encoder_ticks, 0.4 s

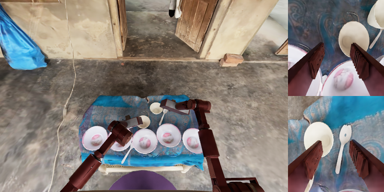R joints 122 -95 -89 -68 9 66 13, 614 -167 97, 46 23 -86, -17 -93 -34, 41. L joints 74 107 -55 -78 13 66 -51, 499 61 94, 45 -24 -86, 15 -93 33, 40. Base. Camera 105 -1 904, 61 -1 -79, 0 -100 1
3434,964,1033,1278,2148,2799,2198,41,2888,3268,1418,1160,2196,2801,1469,40,0,0,2048

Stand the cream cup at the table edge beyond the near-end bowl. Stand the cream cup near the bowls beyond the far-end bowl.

3434,964,1033,1278,2148,2799,2198,39,2884,3259,1435,1161,2185,2801,1453,39,0,0,2048
